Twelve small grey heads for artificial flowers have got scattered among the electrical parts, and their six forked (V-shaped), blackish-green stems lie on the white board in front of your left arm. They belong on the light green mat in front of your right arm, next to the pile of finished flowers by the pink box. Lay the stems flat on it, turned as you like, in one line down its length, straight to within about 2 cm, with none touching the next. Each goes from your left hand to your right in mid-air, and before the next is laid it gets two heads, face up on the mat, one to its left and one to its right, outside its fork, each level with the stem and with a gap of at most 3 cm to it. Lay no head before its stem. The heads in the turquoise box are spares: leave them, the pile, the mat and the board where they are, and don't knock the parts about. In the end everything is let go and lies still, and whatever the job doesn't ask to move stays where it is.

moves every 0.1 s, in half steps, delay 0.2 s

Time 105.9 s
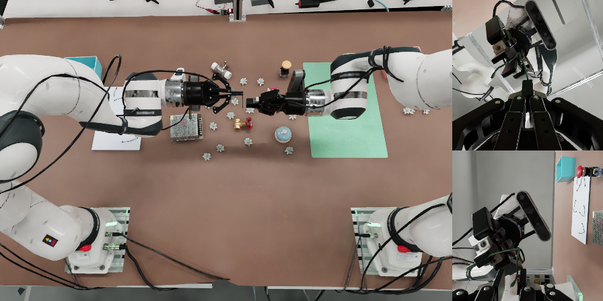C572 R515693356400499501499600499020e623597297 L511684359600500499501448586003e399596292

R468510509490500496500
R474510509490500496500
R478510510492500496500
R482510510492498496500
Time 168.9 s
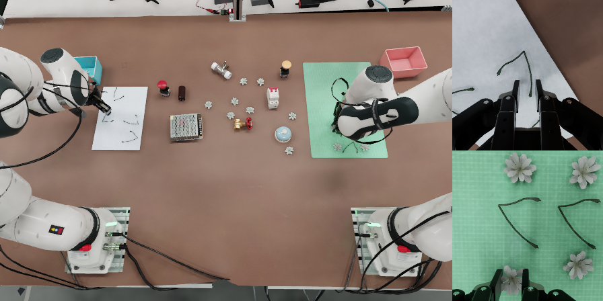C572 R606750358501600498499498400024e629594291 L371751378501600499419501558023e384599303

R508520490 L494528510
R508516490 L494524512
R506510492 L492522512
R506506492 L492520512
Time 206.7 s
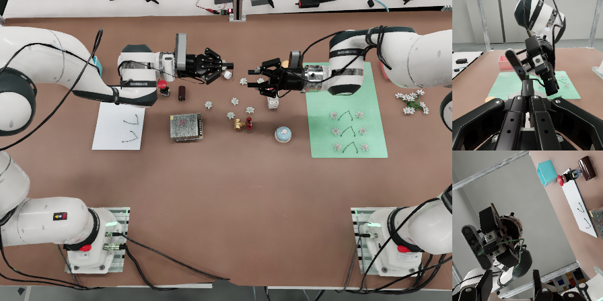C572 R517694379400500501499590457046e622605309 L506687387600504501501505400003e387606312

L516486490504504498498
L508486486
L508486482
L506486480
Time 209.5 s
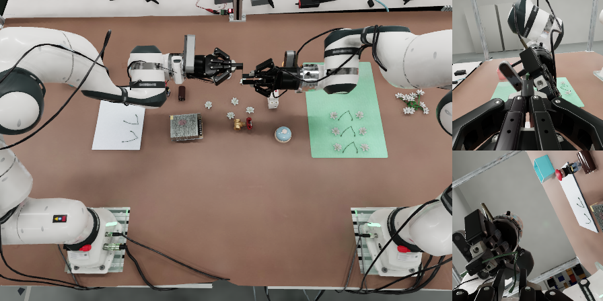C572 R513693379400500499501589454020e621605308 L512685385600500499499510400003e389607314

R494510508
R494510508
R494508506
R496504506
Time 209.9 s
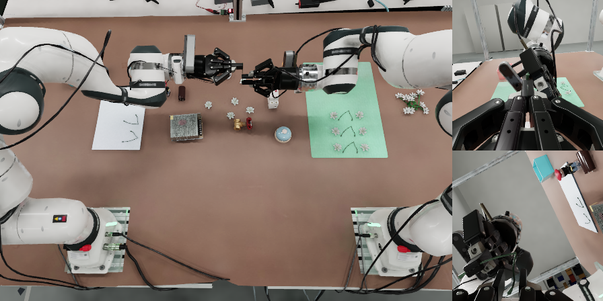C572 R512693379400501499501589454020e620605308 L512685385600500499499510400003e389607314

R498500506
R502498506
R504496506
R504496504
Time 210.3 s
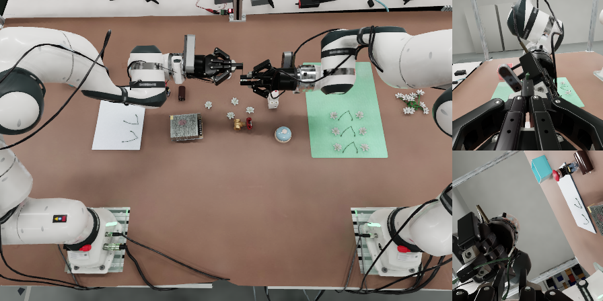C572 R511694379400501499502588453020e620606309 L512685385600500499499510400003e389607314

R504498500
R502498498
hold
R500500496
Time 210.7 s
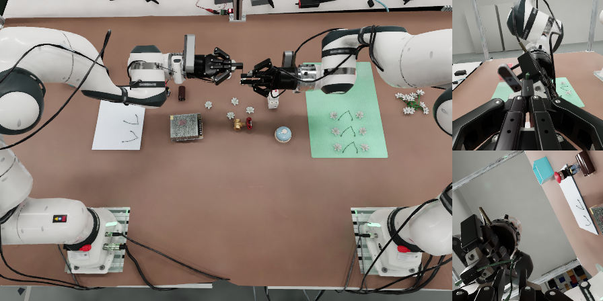C572 R511694380400500500501588453020e620606310 L512684385600500499499510400003e389607314

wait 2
R500498498500502500480
R498496498500502500480
R498496498500500500480
R500498496502500500495
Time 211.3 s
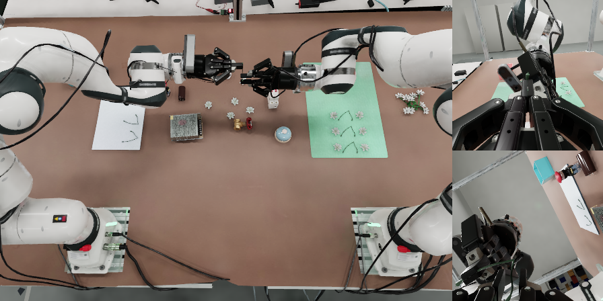C572 R511694380400500500500588453012e620606310 L512684385600500499499510400003e389607314

R500498496
R500498496
R500498496
R500498496
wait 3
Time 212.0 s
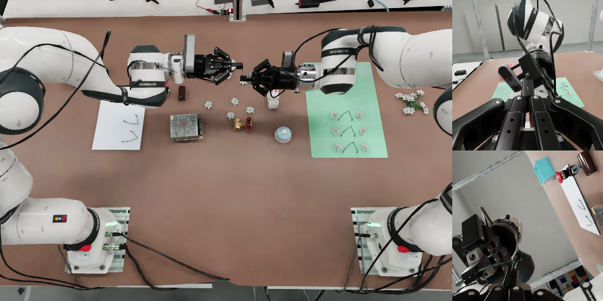C572 R511694380400500500500588453002e620606310 L512684385600500499499509400003e389607314

hold
hold
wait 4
L500502500500500500520
L498502500500500500520
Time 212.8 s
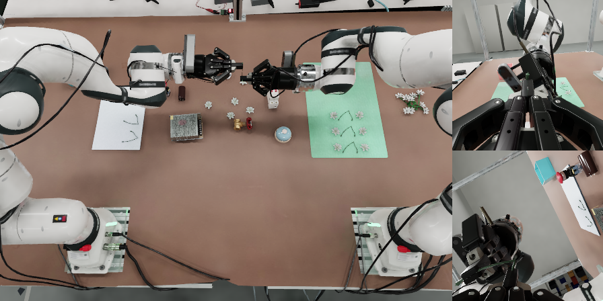C572 R511694380400500500500589454002e620606310 L512684385600500499499510400003e389607314

L476504497498502502520
L452508497498502504508
R526500503500498496498 L410524484490506520500
R552502505500498494498 L375536469481510534500
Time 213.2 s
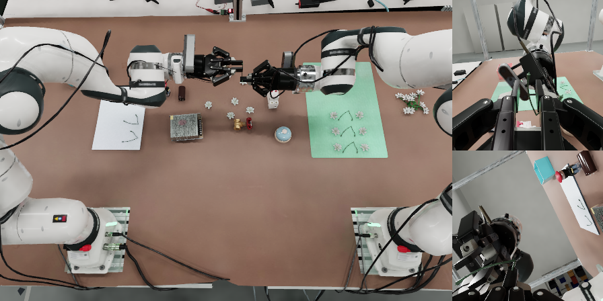C572 R511694379400500500500588453002e620606309 L511685385600501498498510401023e389607313

R600520508500486478498 L349550451473514551500
R640538509501476462498 L339552439469516565500
R668552518501466446498 L337554429466516571500
R680558524501462436498 L342554427466516575500
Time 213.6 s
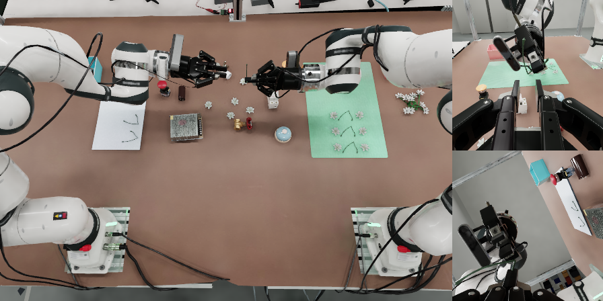C572 R517696379400506497506589455001e622605308 L495693384598518490490500400023e385604310

R677564526501458430498 L342558427468512575500
R671570530504456426498 L344562427470512573500
R667576534508458424498 L344564427477508570500
R667582536510458426498 L344564427483504568500
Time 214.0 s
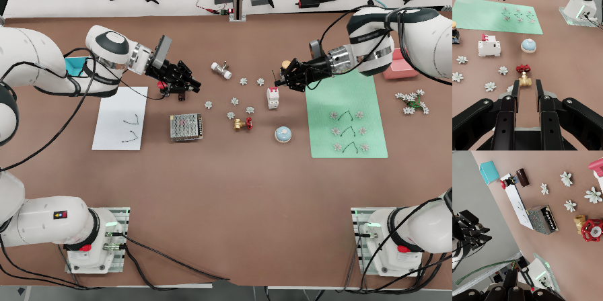C572 R544704380409536479542582462001e628602306 L471704375582551475484479404023e384598301

R669586538518460428498 L344564427493498566500
R673590540522462428498 L346562427501496564500
R675594544529464431498 L346562427513492562500
R675596546537464433498 L344562427521488560500
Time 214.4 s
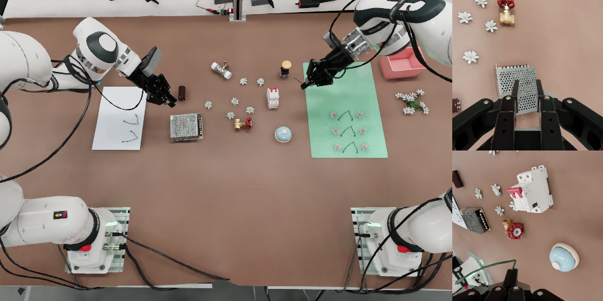C572 R570714383434567466575564481001e630602307 L448716367559574466489466407023e383595296

R675592546543464437498 L344562425529486559500
R677590538547462441498 L342560423533486559500
R677594528549462445498 L344564423535486557500
R676594520549462449498 L348566425535486555500
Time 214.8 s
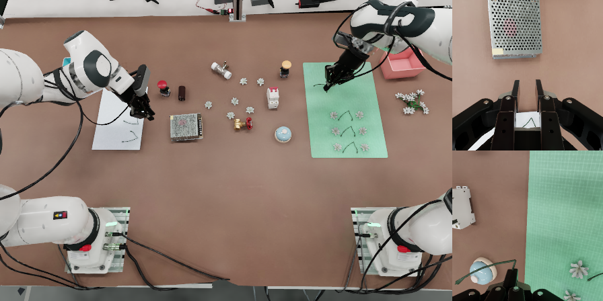C572 R595727389466590473593537505001e629601306 L425728360534591476502474404023e384591286

R648592513541466457498 L373566433529488545500
R620590507531470465498 L395564442523490534500
R578576506519478476498 L429552458518492522500
R548568511512484484498 L449544471512492514500
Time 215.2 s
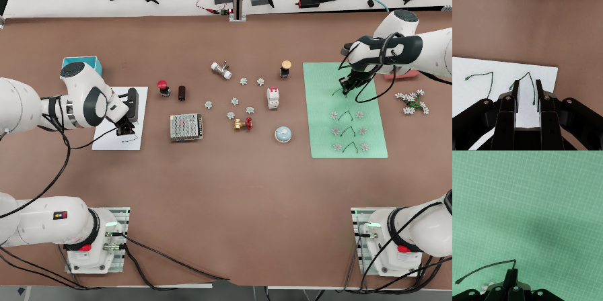C572 R618742392492599493596510525001e629601305 L404740352509599493511492401023e385589278

R530556519506488488498 L470536483506494508500
R522548522504492490498 L482532490502494504500
R516536522502492492498 L490524494500494502500
R512526522500492494498 L492516494500494500500
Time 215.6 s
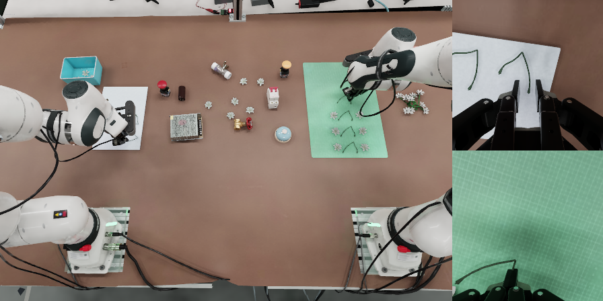C572 R624750390498600499595503531001e628602307 L397747348500600499512499401023e385589279

R510518522500494494498 L492508496500494500500
R508514522502494494498 L492502498
R508514522502494494498 L492500498
R508514522502494494498 L492500498
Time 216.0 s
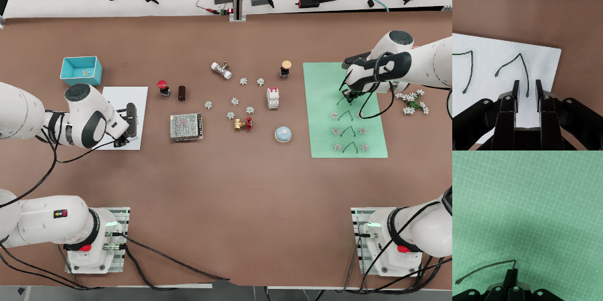C572 R625752390499600499595502531001e628603308 L397749347500600499512499401023e384590282

R508514520500494496498 L492500498
R508512518 L492500498
R508508514 L494500498
R506504508 L496500496
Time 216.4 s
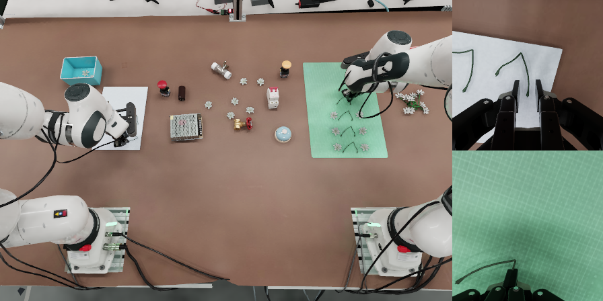C572 R625753391500600499594500533001e627604309 L397749347500600499514499401023e384590282

R506498502 L498500496
R506496498 L500500496
R504494496
R504494494
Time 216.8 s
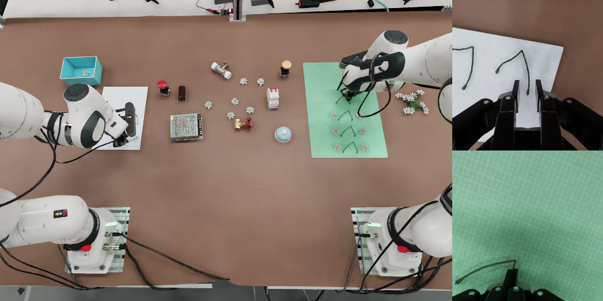C572 R625754393501600499594499534001e626606311 L396749347500600499515499401023e384590282

R500494494
R498494494
R496494494
R496494494
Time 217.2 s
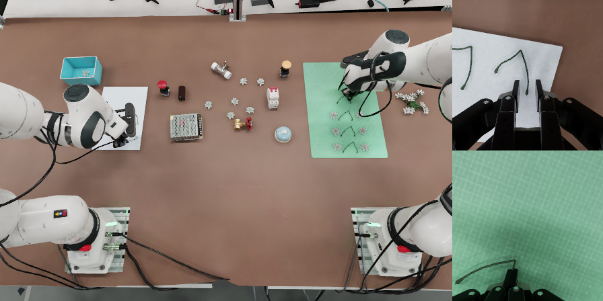C572 R626754394501600499594499534001e627606311 L396749347500600499515499401023e384590282

R496494494
R496492494500500500540
R496492494500500500540
R490468496500500500540
R484448494500502500540
R446422495500502500540
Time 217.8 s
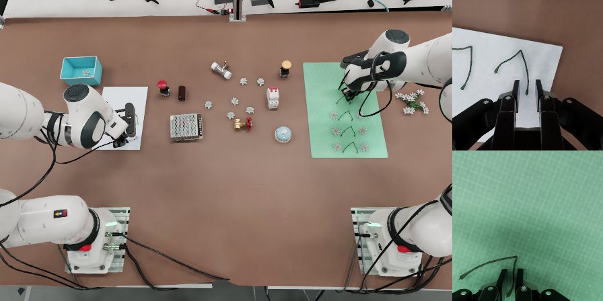C572 R626754393501600499594499534020e627605310 L396749347500600499515499401023e384590282

R410404494500504500540
R364410493502506500538
R336424495502506500525
R322448498502506498513
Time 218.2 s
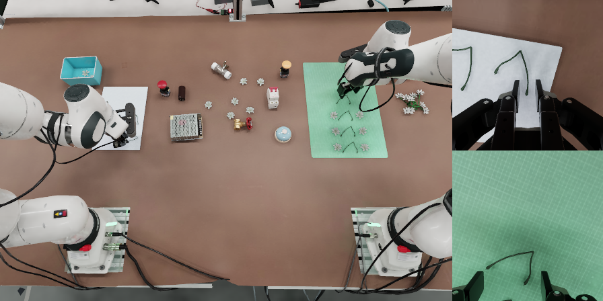C572 R619743393500600499593500536069e627601305 L396749347500600499514499401023e384590282

R316470502
R316484506500506496500
R318492510500506496500
R318498516500506496500
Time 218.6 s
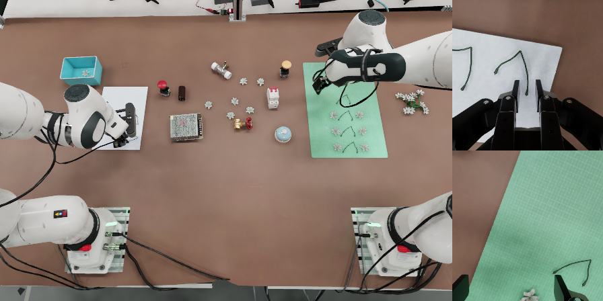C572 R592732391500600499593501536088e623598298 L396749347500600499514499401023e384590282

R315504522500506496500
R311508524500506496500
R309510524500506496500
R305514524500506496500
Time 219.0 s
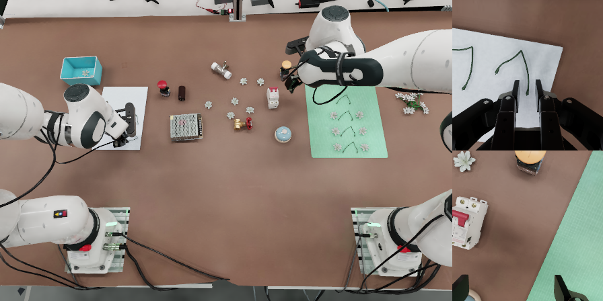C572 R565727389499600499593501536088e616601299 L396749347500600499514499401023e384590282

R303516522500506496500
R301532522500506496500
R301548522
R317592522
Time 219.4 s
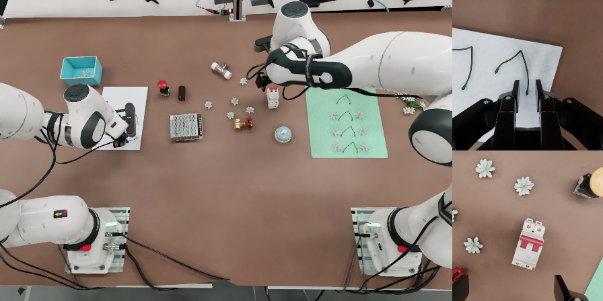C572 R539724389500600499593501536088e605608302 L396749347500600499514499401023e384590282

R331632522
R374658521
R410666520
R444642517
